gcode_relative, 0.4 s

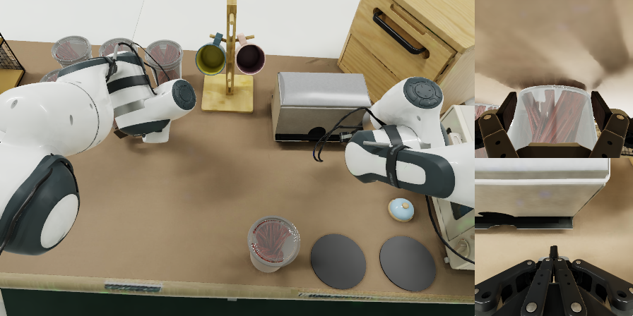R 546 -320 69, 30 1 -95, 4 -100 0, 0. L 641 324 12, 33 60 -73, -88 47 -1, 83. Camera 2 6 857, 53 -1 -85, 3 -100 4

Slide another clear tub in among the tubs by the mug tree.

T1 G91 G1 X0.0 Y0.0 Z0.0 A0.0 B0.0 C0.0 S0.0
T2 G91 G1 X8.3 Y6.0 Z-0.2 A0.0 B-0.2 C-0.2 S43.0
